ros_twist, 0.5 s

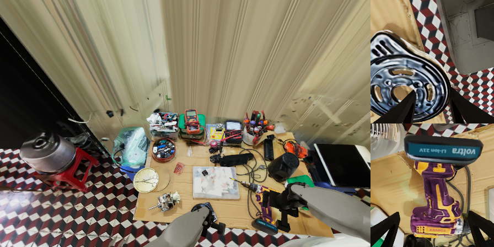R 326 -324 108, 1 0 -100, 33 94 0, 90. L 269 7 22, 1 0 -100, -95 31 -1, 43. Base. Camera 159 63 936, 62 1 -79, 0 -100 -2

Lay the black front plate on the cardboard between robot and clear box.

right_twist: {linear: {x: 0.000, y: 0.000, z: 0.000}, angular: {x: 0.00, y: 0.00, z: 0.00}}
right_gripper: {position: 0.090}
left_twist: {linear: {x: -0.004, y: -0.003, z: -0.009}, angular: {x: 0.00, y: 0.00, z: 0.00}}
left_gripper: {position: 0.020}
cmd_vel: {linear: {x: 0.000, y: 0.000}, angular: {z: 0.000}}
